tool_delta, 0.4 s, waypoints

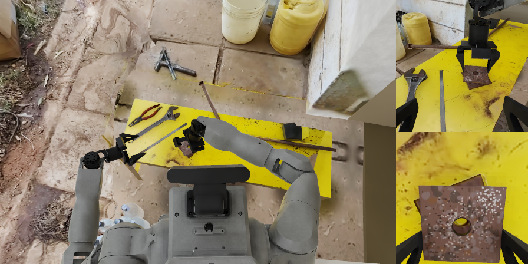R -43 1352 484, -21 97 -8, -38 0 93, 80. L -267 1207 431, 87 25 42, 43 1 -90, 89. Camera 1383, -1 93 38, 100 1 0

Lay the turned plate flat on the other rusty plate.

R497498509501500500484 L500500500500500500501
